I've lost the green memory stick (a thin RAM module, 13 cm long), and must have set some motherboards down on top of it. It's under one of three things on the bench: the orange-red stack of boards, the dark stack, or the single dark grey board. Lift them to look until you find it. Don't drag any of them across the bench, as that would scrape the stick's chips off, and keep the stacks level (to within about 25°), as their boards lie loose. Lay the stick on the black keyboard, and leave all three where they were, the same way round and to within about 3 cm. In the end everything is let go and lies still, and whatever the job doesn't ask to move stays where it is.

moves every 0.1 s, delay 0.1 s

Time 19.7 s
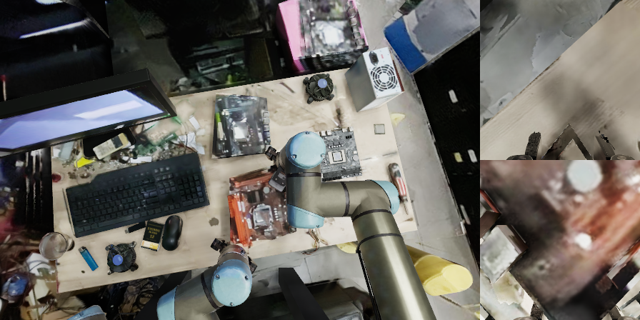C584 R534709270500600500415500553042 L496710206499600500416500554042

R489496509 L491493511
R488496510 L490493512
R488497510 L490493512
R488499510 L490494512
R488500510 L490495512
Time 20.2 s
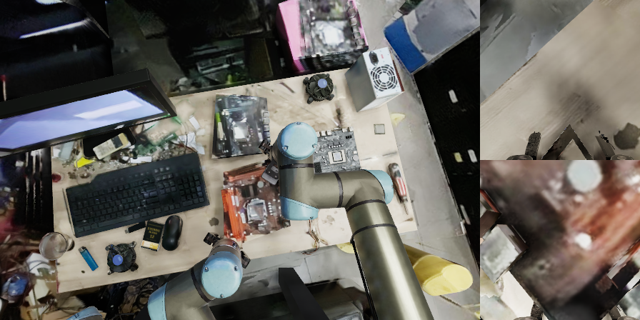C584 R529707274500600500415500553042 L491708210499600500416500554042

R488501510 L490497512
R487501510 L490497512
R487501511 L490497513
R487501511 L490498513
R488501511 L490498513
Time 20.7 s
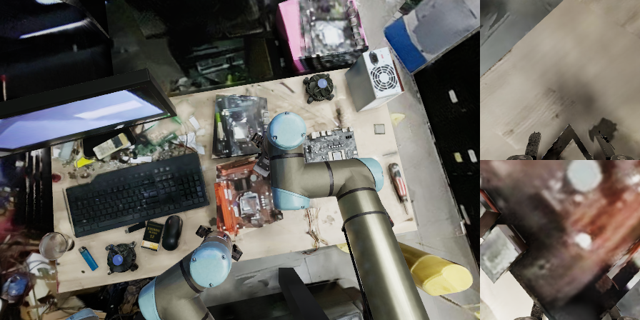C584 R524707279500600500415500553042 L486708215499600500416500554041

R488502510 L489498512
R488502510 L490498512
R487502510 L489499512
R487501510 L490499513
R487501510 L489498513
